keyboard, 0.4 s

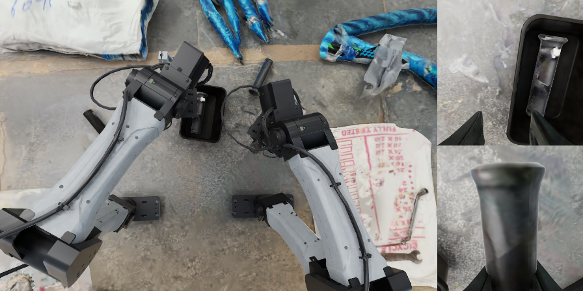R 188 587 65, 10 99 11, 80 -2 -60, 25. L -45 578 141, 2 98 20, 100 -2 0, 37. Camera 714, 11 99 6, 99 -11 0

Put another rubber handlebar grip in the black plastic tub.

R> a35 w15 q6 x10 L> a49 f7 s8 q9 z7
